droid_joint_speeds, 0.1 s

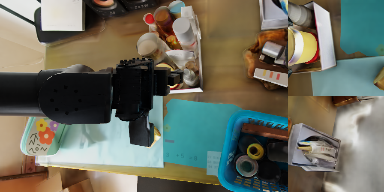R joints 10 -10 -15 -115 7 46 36, 468 -331 163, 80 23 -56, 28 -96 0, 107. L joints -71 19 -111 -94 -46 -2 -63, 409 -18 106, 33 -3 -94, 10 100 0, 67. Camera 290 -186 691, 10 35 -93, 4 -94 -35

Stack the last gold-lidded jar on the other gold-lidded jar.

[0.00, 0.00, 0.00, 0.00, 0.00, 0.00, 0.00, 0.00, -0.02, 0.02, 0.02, -0.06, 0.01, 0.01, -0.02, 0.36]
